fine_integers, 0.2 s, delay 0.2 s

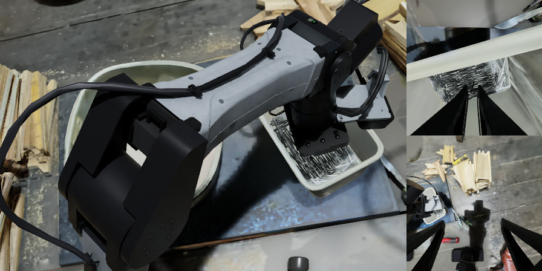R 272 -268 316, 48 2 -88, 2 -100 -1, 98. L 305 -31 51, 2 -7 -100, -97 -26 0, 18. Camera 0 0 719, 42 19 -89, 7 -98 -17
27196,-26838,31565,-30279,-218,-7746,9820,30491,-3144,5088,24549,-18856,848,1836

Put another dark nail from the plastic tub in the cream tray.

27205,-26831,31578,-30275,-226,-7756,9820,30346,-2936,4308,24258,-18936,1072,1850
